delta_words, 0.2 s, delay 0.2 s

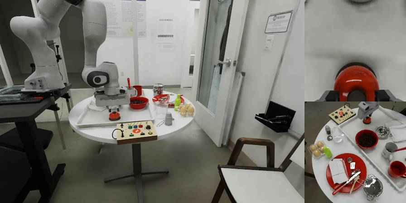R -233 380 853, 1 100 0, 98 -1 19, 38. Camera 441, 0 35 94, 100 0 0

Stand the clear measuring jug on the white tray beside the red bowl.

R right 41 up 38 near 3 ccw 3 tipright 1 close 7
